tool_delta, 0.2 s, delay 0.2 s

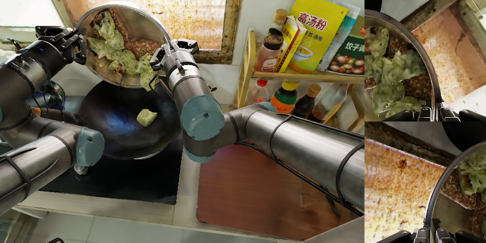R -60 367 526, -27 11 96, -93 22 -29, 8. L -288 325 529, 29 12 95, -80 -51 31, 8. Camera 762, -5 82 58, 100 6 0

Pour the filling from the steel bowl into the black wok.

R502508474505479494492 L500487468488482507492
